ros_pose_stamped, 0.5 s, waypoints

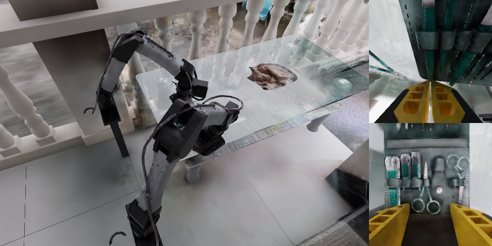R 345 -58 16, -11 43 -90, 97 25 0, 61. L 334 172 15, 3 34 -94, -96 -25 -12, 0. Camera 39 -555 791, 26 59 -76, 92 -40 0
right_pose: {position: {x: 0.3452, y: -0.0579, z: 0.0162}, orientation: {x: -0.597, y: -0.769, z: -0.140, w: 0.180}}
right_gripper: {position: 0.0607}
left_pose: {position: {x: 0.3342, y: 0.1722, z: 0.0146}, orientation: {x: -0.784, y: 0.596, z: 0.093, w: 0.148}}
left_gripper: {position: 0.0000}

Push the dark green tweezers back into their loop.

right_pose: {position: {x: 0.3448, y: -0.0592, z: 0.0112}, orientation: {x: -0.600, y: -0.770, z: -0.128, w: 0.177}}
right_gripper: {position: 0.0599}
left_pose: {position: {x: 0.3057, y: 0.1852, z: 0.0203}, orientation: {x: -0.783, y: 0.605, z: 0.087, w: 0.114}}
